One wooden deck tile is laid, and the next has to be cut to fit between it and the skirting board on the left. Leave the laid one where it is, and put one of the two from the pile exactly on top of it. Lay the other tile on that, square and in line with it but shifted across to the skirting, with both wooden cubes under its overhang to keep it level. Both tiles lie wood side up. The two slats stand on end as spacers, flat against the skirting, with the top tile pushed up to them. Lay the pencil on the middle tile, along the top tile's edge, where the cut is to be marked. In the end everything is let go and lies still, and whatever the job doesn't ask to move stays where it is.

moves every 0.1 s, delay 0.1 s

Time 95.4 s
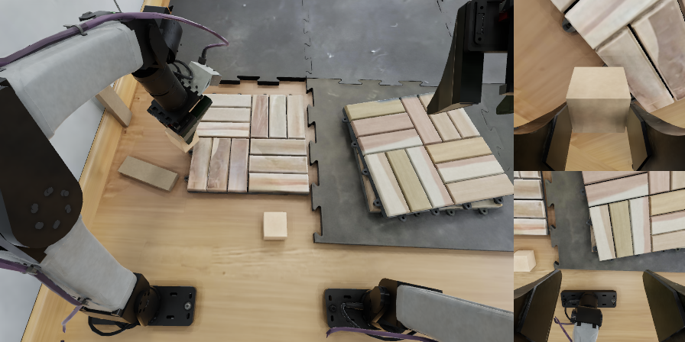C566 R571570303500588547600500499087 L455625330511598514579500439052

L468495526500479503490
L472495523500482503490
L469496524501480502490
L468496525500479502490
L472496522500482502490
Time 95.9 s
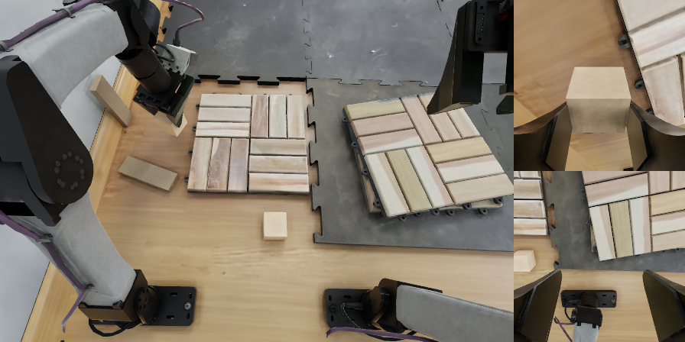C566 R571570303500588547600500499087 L447625341508598518591500458052

L469497524501480502490
L467497524500478502490
L471496522500481502490
L471503520500482502490
L474509514499484502490
